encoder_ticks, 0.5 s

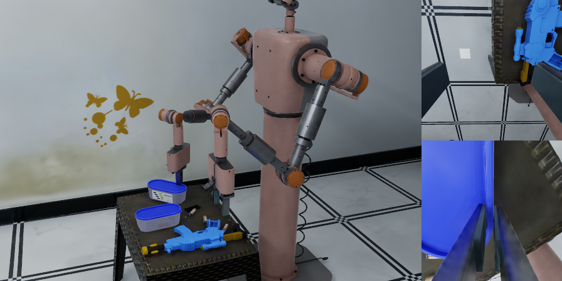R joints 135 -98 -122 -61 17 103 78, 444 -98 76, 0 0 -100, -71 -70 0, 6. L joints -114 -85 103 -109 -14 131 -18, 448 419 221, -2 -1 -100, -1 -100 1, 78. Camera 934 1684 941, -32 -88 -34, -94 34 0
3579,937,663,1354,2241,3222,2935,6,755,1085,3214,807,1888,3542,1845,78

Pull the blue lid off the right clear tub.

3590,944,634,1368,2272,3210,2953,0,757,1083,3217,805,1890,3541,1843,78
